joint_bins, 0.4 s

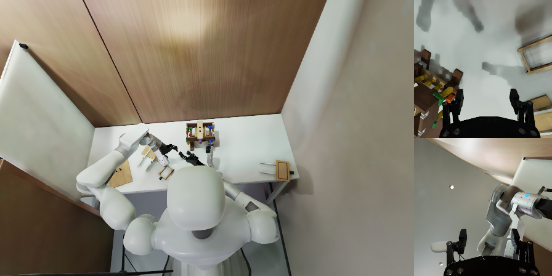R joints 18 17 -48 -84 111 17 51, 405 73 271, 32 61 72, 36 63 -69, 68. L joints -111 42 127 -81 -13 -41 -49, 485 169 141, 5 -40 -91, -32 86 -39, 69. Camera -136 -29 1298, 52 -2 -85, -7 -100 -3

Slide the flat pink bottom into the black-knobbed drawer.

153 136 112 140 91 144 157 250 126 157 125 89 210 118 162 253
